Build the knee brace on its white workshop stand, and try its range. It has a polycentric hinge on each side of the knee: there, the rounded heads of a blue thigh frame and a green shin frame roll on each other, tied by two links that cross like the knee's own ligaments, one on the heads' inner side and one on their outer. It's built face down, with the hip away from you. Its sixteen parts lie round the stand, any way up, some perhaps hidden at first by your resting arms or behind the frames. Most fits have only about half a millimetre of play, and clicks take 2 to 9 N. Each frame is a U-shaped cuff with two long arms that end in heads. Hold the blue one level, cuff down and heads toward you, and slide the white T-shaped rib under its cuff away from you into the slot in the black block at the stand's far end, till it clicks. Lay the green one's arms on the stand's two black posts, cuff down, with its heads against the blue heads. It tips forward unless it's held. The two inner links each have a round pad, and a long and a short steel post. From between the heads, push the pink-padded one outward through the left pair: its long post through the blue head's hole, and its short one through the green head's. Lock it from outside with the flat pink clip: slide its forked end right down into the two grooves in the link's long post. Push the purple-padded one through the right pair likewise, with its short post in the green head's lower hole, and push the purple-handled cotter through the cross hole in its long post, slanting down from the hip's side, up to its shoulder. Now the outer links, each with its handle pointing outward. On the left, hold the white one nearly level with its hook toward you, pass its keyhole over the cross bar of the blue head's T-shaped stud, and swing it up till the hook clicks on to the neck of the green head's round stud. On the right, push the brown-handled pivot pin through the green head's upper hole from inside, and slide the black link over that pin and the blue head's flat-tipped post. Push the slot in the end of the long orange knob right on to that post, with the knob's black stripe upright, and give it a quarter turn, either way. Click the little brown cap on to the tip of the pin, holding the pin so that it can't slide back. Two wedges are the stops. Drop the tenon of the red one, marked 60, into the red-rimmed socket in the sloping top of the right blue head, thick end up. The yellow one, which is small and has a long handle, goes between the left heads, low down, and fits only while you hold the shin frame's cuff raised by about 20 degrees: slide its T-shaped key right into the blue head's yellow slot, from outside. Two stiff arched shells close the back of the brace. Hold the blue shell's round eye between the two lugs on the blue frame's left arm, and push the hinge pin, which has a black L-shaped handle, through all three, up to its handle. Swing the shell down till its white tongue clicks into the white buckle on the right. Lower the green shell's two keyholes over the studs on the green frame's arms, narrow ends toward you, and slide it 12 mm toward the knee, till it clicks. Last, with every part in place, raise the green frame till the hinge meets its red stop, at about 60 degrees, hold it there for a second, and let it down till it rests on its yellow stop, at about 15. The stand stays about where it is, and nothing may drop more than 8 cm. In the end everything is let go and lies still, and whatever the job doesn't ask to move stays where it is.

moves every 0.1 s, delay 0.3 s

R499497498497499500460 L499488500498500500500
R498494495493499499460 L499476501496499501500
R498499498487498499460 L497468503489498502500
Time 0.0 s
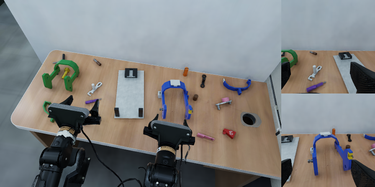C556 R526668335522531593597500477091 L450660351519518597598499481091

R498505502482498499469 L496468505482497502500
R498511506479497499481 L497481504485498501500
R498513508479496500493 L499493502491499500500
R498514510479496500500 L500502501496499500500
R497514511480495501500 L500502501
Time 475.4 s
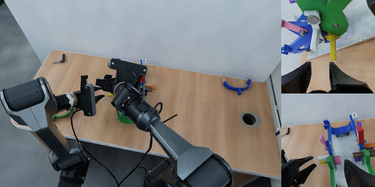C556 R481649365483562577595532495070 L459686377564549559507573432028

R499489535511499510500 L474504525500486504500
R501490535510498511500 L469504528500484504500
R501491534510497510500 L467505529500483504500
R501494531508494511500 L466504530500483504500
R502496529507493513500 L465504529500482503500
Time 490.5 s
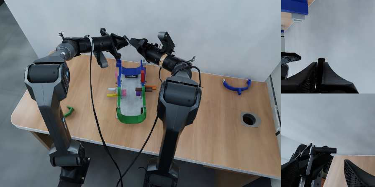C556 R494650410428512568540587527070 L486654418584530546454494588011

R495500505
R489500509
R486500513499500500500
R486501516
R489502517
R491502515
R493502513
R496501510
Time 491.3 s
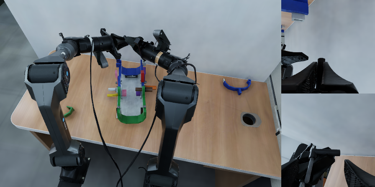C556 R489650413427512567540587528070 L486654418584530546454495588011

R497501509
R497501509
R496501510
R495501510
R496500509
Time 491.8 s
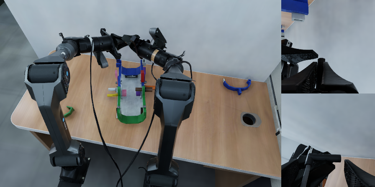C556 R486651416427512567540587527070 L486654418584530546454495588011

R499500507
R501500505
R502500504
R502500504
R502500504
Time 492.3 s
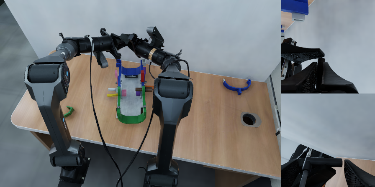C556 R484651418427512567540587527070 L486654418584530546454495588011

R501500503
R501500502
hold
hold
hold
hold
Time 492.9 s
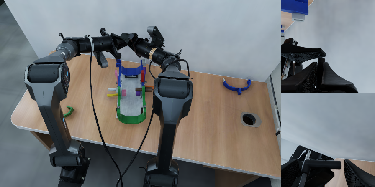C556 R485651419428513568540588526070 L486654418584530546454495588011

R500500500499499500460
R499500500499499500460
R499500499500499500460
R499500499500499500460
R499500499500499500460
R499500499500499500460
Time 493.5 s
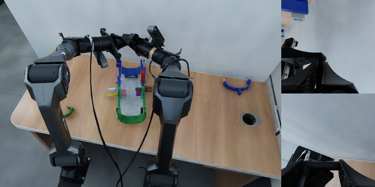C556 R485651419428513568540588526053 L486654418584530546454495588011

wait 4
L500500500500501500514
L500500500500501500512
L500500500500501500509
hold
hold
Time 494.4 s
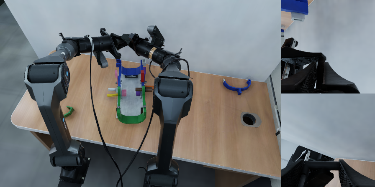C556 R484651419428513568540588526053 L486654418584530546454495588017

hold
hold
hold
hold
hold
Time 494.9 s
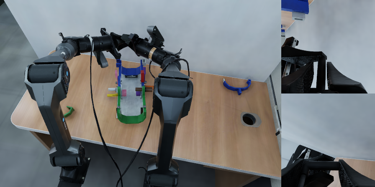C556 R484651419427513567540588526053 L486654418584530545454494589021

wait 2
L489497496500499500508
L479494491500499500508
R501499500506500494490 L470489484
R501498500511498489490 L466483478
R500499500510498490490 L477485482
R500498500511498489490 L482482478500497501500
R500497499512498488490 L483479474499495501500
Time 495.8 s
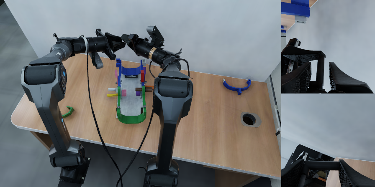C556 R484651419427513567542586529053 L480653416584530545454494589028

R500497499512498489490 L485478473499495501500
R500497499514498487490 L484477472498494501500
R500495499516497485490 L485478470497492500500
R500495499516497485490 L497487488495494497500
R501494499514497487490 L509496505494496495500
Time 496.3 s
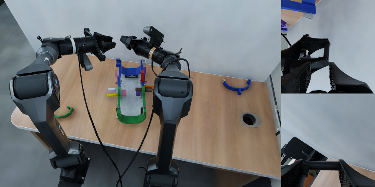C556 R484651418427514567553573543053 L472645407582531549451494587028

R501494499512498489490 L514503517494498495500
R500495499510498491490 L514504521495498495500
R500494499513498489490 L508502516497497496500
R500494499516497486490 L503501510499497498500
R500493499518497484490 L501500506
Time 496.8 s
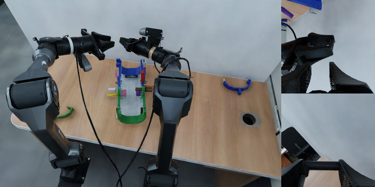C556 R484651418426514566562553558053 L473642405581531550447502585028

R499493499519496483490 L500499505
R499493499519496483490 L500499505
R499494499519496483490 L500499505
R500494498519496483490 L500500503
R500494498520496483490
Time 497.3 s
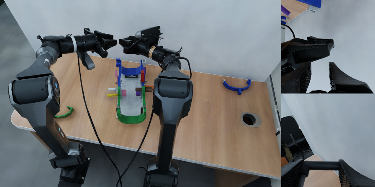C556 R483650418426515565566529569053 L474642407581531550446504584028

R499493498520496483490
R499493498520496483490
R499493498520496483490
R500493498519496483490
R500494499519496483490
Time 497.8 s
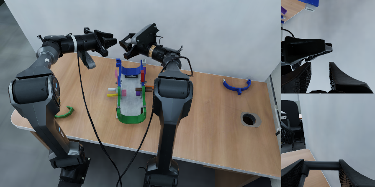C556 R483649418425515564564494576053 L474642408580530552445504583028

R500494499519496483490
R500494499520496483490
R500494498519495483490
R500493498519495484490
R500494498519496484490
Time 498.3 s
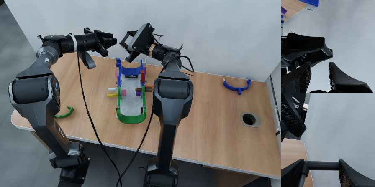C556 R483648417424516563554460574053 L474642408580530552445504583028

R500493498520496484490
R500493498520495484490
R500494498519495484490
R500494498519495484490
R500494498519495485490
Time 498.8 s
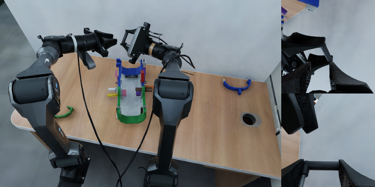C556 R483647417424517563536431563053 L474642408580530552445504583028

R500494498519495485490
R500493497519495485490
R500493497519495485490
R500493497520495485490
R500493497520495485490
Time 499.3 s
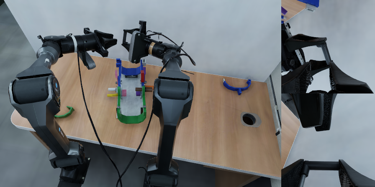C556 R483647417423518562514411544053 L474642408580530552445504583028

R500493497519495484490
R500493497519495484490
R500493497519495485490
R500494498519495485490
R500494498519494485490
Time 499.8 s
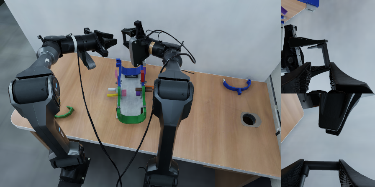C556 R482646417423519561490402518053 L474642408580530552445504583028

R500494498519494485490
R500494497519494485490
R501495497519495485490
R501495498513496490490
R501495498507498495490
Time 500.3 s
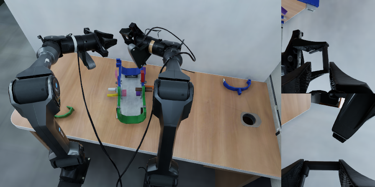C556 R482645416422520560469406491053 L474642408580530552445504583028

R501495498
R501496498
R501496498
R501496499
R501497499
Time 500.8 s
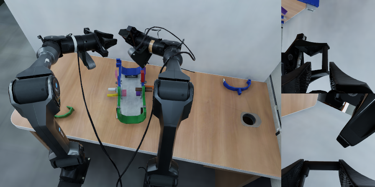C556 R482644416422521559459412477053 L474642408580530552445504583028

R501498499
R502499500
hold
hold
hold
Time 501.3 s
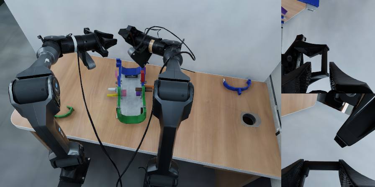C556 R482643416422520559459412476053 L474642408580530552445504583028

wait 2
L504502504
L509504508500501500500
L512505512501502500500
L513507515
L512506515
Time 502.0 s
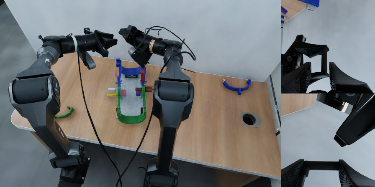C556 R482643416422520559459412477053 L475642408580530551445504584028

L511506513
L509505511
L505503508
L504503508
L505503508
